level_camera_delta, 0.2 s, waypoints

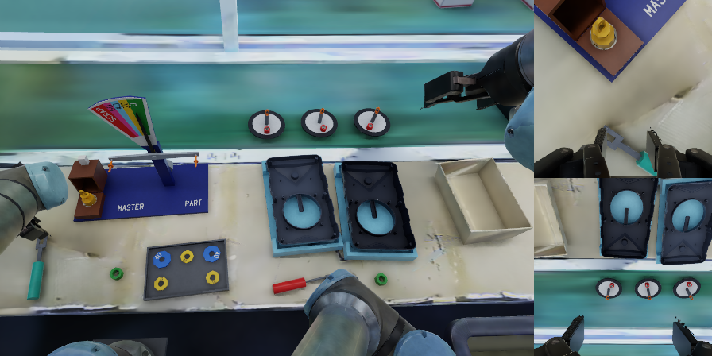R 321 368 385, -3 87 50, -100 -1 -3, 88. L -514 710 291, 3 100 -2, 73 -3 -68, 44. Camera 799, 3 85 53, 100 -4 0

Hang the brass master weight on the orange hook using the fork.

L494511473500459501499
